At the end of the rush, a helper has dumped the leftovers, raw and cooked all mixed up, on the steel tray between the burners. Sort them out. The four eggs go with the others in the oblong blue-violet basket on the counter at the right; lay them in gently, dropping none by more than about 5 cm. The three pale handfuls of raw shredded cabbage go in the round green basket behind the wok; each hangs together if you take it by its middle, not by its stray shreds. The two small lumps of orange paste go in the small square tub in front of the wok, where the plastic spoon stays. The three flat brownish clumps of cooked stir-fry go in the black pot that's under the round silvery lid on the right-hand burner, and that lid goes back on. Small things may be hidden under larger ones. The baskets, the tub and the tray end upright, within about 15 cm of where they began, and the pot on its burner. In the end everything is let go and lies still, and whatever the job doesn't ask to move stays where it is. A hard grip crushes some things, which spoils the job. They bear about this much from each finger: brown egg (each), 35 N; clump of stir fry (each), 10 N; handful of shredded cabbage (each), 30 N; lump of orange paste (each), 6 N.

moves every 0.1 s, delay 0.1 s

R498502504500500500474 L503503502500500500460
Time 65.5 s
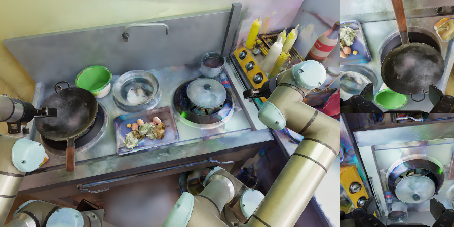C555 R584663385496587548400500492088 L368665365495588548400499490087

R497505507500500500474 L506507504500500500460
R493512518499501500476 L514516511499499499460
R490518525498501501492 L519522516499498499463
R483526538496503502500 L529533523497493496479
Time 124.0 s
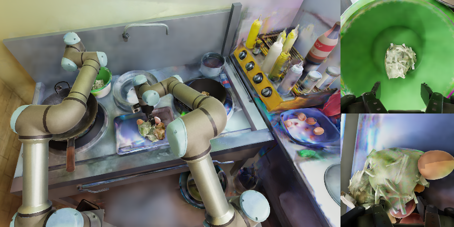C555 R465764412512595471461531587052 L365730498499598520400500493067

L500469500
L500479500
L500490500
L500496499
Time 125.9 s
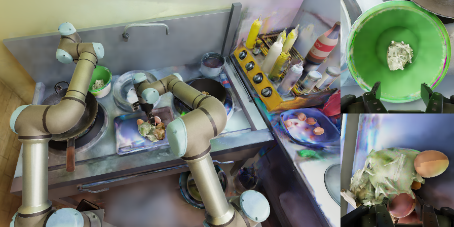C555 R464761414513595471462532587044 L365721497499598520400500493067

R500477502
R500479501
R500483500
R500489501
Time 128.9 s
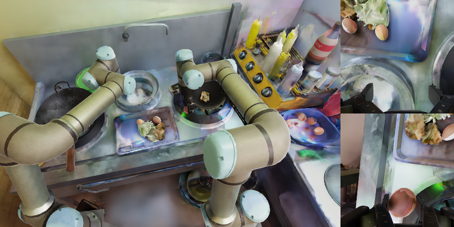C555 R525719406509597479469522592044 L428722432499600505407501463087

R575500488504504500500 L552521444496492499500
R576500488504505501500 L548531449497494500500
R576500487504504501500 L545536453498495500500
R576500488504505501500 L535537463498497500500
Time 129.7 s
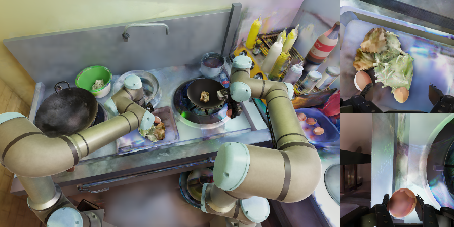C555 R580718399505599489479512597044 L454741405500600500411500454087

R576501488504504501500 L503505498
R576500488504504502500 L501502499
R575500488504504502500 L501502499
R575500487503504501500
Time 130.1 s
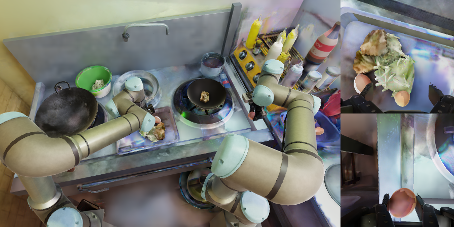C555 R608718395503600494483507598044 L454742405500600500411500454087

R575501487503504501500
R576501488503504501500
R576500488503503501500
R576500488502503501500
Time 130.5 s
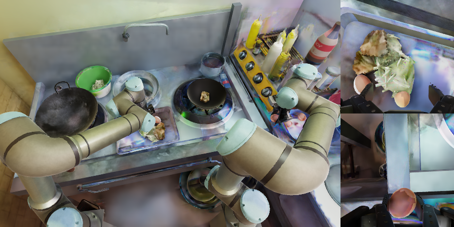C555 R635718391501600497488503599044 L454742405500600500411500454087

R577501488
R576506489502502501500
R575510488
R567522489
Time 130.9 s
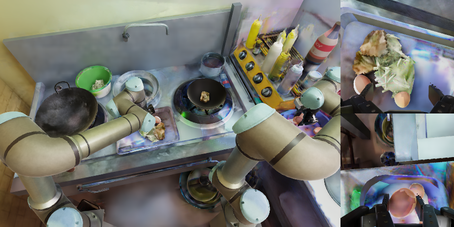C555 R662720387500600500491501600044 L454742405500600500411500454087

R560530491
R540543494
R527549496
R510547498
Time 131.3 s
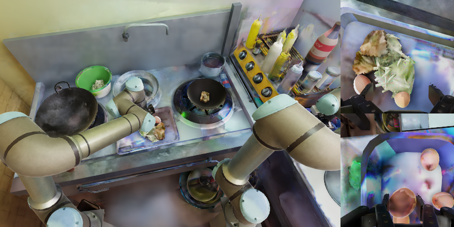C555 R679733385501600500491500600044 L454742405500600500411500454087

R504540499
R500527500
R500520500
R500510500
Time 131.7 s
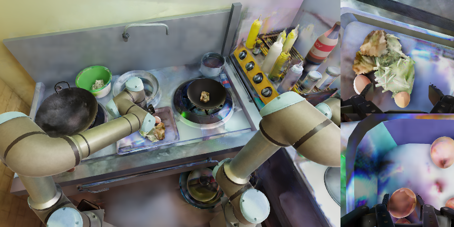C555 R681744385501600500491500600044 L454742405500600500411500454087

R499506500
R500502500
hold
hold
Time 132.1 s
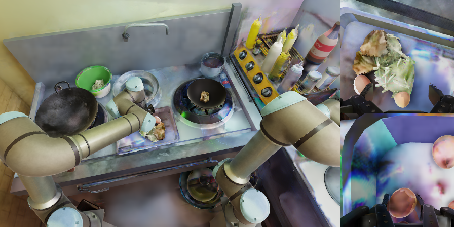C555 R680745385500600500491501600044 L454742405500600500411500454087

hold
hold
hold
R500500500500501500508 L500504500500499499489
R500500500500501500508 L500508501501499499489
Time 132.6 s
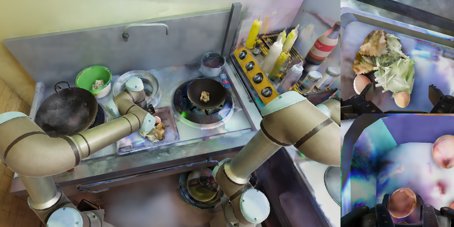C555 R680745385500600499491501600044 L455742405500600500411500454087

R500500500500500500507 L500520501504500492489
L500529501507501486500
R500496500 L499540500507501485500
R500492500 L500543500505501489500
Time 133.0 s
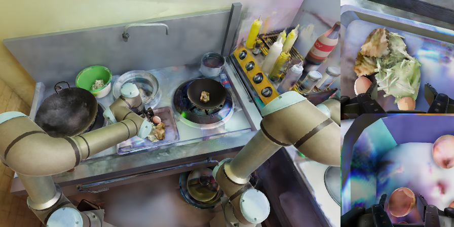C555 R680745385500600499491501600052 L455752405514599507412515455076

R500481500 L499539500502500495500
R500472500 L499532500
R500460500 L499520501
R500455500 L498516500
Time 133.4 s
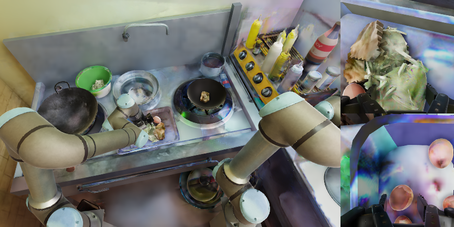C555 R680737385500600499491501600052 L455764405518598509413520455076

R500456500 L498507500
R500462500 L498504500
R500474500
R500482500
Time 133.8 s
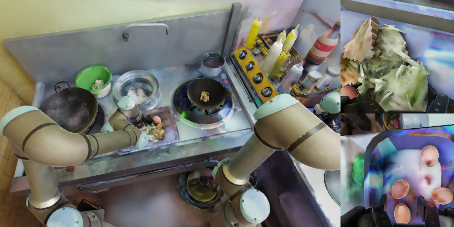C555 R680723385500600499491501600052 L455766405518598509413520455076

R500492500
R500495500
hold
hold
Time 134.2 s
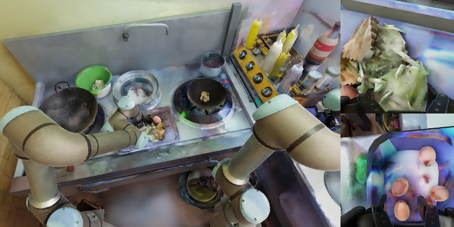C555 R680721385500600499491501600052 L455766405518598509413520455076

hold
L500500500500500500483
L500499500500500500483
L500499500500500500483
L500500500500500500495
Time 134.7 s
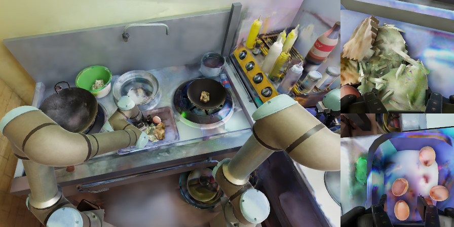C555 R680721385500600499491501600052 L455766405518598509413520455063

hold
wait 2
L500495500
L500490500
L500478500
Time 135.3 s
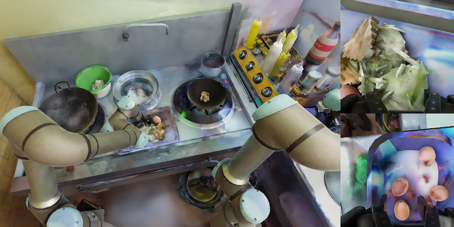C555 R680721385500600499491501600052 L455765405518598509413520455061

L500469500
L501471501
L501479501
L501490501
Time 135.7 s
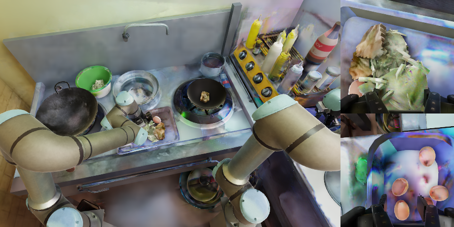C555 R680721385500600499491501600052 L455756405518598509413520455061

L500494500
hold
hold
hold
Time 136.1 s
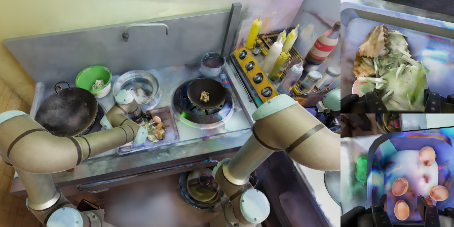C555 R680721385500600499491501600052 L455755405518598509413520455061

hold
hold
R495499501500500500525 L500495500
R490497501500500500525 L500489500
R474494502500500501524 L500473500
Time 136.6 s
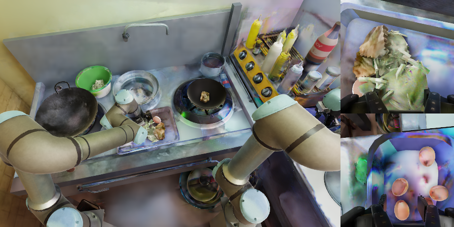C555 R679720385500600500491500600065 L455753405518598509413520455061

R463491502501500501512 L501462501501501500500
R444491503 L497445505
R434492503501499501500 L493437508502503501500
R423495504501499502500 L480437520502503502500
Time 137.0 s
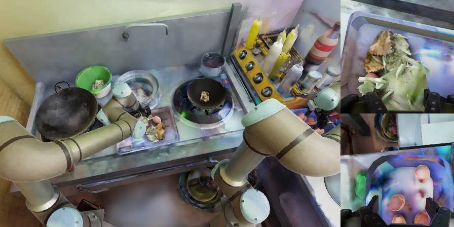C555 R662717385499600501491499600077 L454736406518598509412520456061

R421496504502498503500 L471445529502504503500
R419499504503498504500 L457462543502505503500
R419499504503498504500 L450473549503507503500
R419500505504498504500 L444489555504507504500
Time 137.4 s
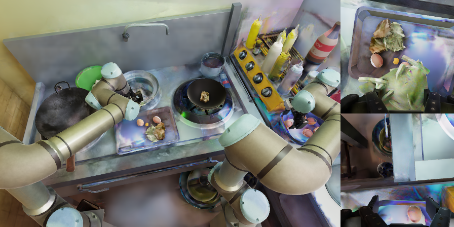C555 R633716386495600504489496599077 L440720419515598511409518463061

R419500505504498504500 L443496556504507505500
R419501504504497505500 L443501556503508506500
R419501504504497505500 L443501556503509506500
R420501504504497505500 L443501556503509506500
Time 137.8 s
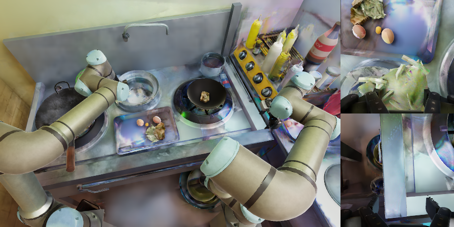C555 R603716387489599508486490599077 L418718439509599514405513473061

R420501504505497505500 L443502556503508506500
R420501504505497505500 L442501557503508506500
R419500504505497505500 L443502556503508505500
R419500505505497505500 L443503556503507505500
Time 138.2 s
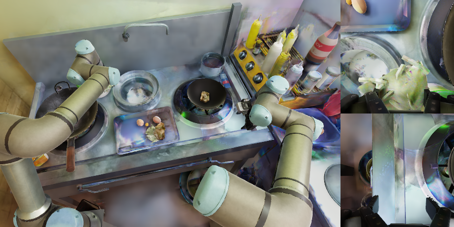C555 R574716387482597514483483597077 L397718459504598518402507483061

R419500505505497505500 L443505555502507505500
R419501504505497505500 L445516553501506504500
R419501504505498505500 L447525551501505504500
R419502503504498505500 L458545541501503502500
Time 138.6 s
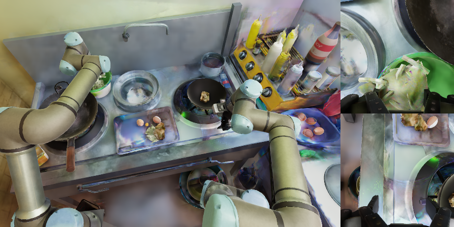C555 R545716388476595519481476595077 L376722477500598520400502491061

R420503504504498505500 L467555533501502502500
R421509503504497504500 L482565518
R421514504504497504500 L490565511
R424525503503498503500 L498556502
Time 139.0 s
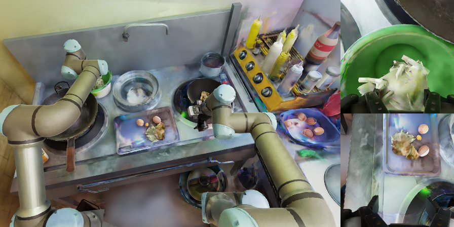C555 R516718389470592524480469593077 L367743486499598521400500493061

R426532503502499503500 L499547501
R435542503502499502500 L500530500
R441548502 L500522500
R455547501 L500511500
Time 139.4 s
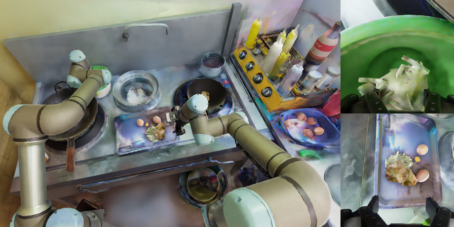C555 R491731390466590526480466592077 L367755486498598521400500493061

R464541501500500500500 L500507499
R478527502 L501503499
R485519501 L501503500
R493508500 L501502500
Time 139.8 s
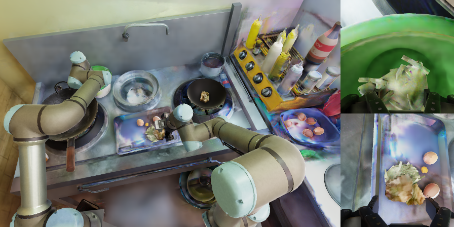C555 R481742390466590526480466592077 L367756486498598521400500493061

R497504500
hold
hold
R499504501 L500501500500500500518
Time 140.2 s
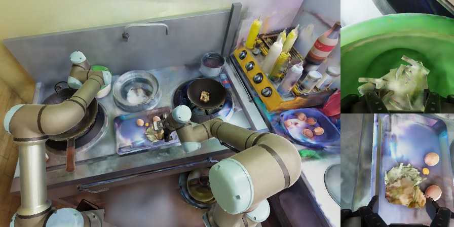C555 R481743390466590526480466592077 L367756486498598521400500493061

R497508503 L500501500500500500518
R494518505499499503500 L500501500500500500518
R491525507498499505500 L500501500500500500505
R489532508498499504500 L500495500
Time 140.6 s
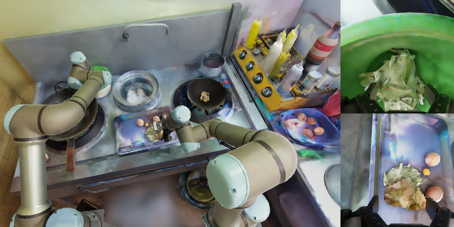C555 R479748392463590525480466592077 L367757486498598521400500493078

R488534509 L500489500
R489529508 L500472500
R491523506 L500457501
R494515503 L500440501
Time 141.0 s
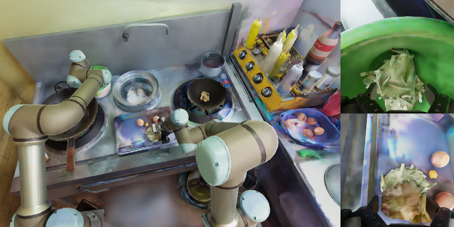C555 R475758394462589524480467592077 L367750486498598520400500493078

R495512503 L500432501
R497506502 L500434501
R498503501 L500443501
L500461501
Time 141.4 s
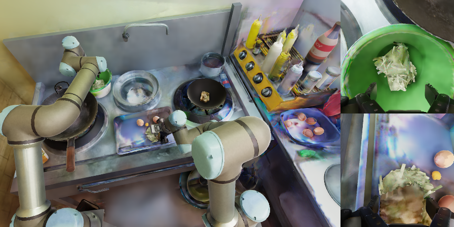C555 R474761395462589524480467592077 L367729486498598520400500493078

L500471501
L500486500
L500491500
L500495500
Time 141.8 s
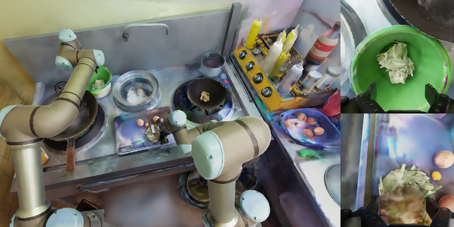C555 R474761395462589524480467592077 L367723486499598520400500493078

L500496500
L500496500
L500497500
hold
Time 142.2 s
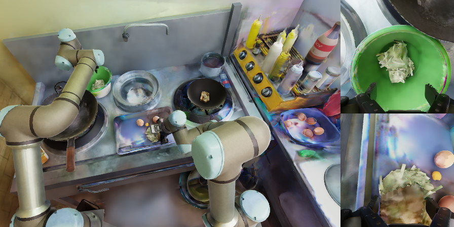C555 R474761395462589524480467592077 L367722486499598521400500493078

hold
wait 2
R500500500499500501484
R500500500499500501484
R501500500499500500485
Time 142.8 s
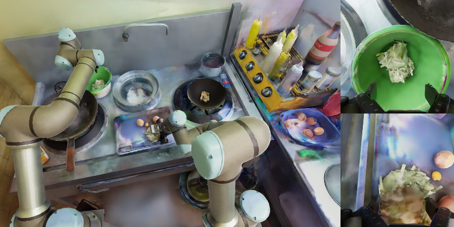C555 R474761395462589523481468593062 L367722486499598521400500493078

hold
hold
hold
hold
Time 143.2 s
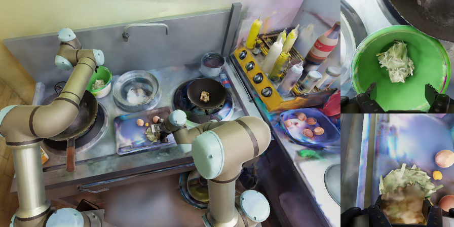C555 R474761395462590523480468593061 L367722486499598521400500493078

R500499500500500500505
R500500500500500500505
R500500500500500500505
hold
R500500500500500500493
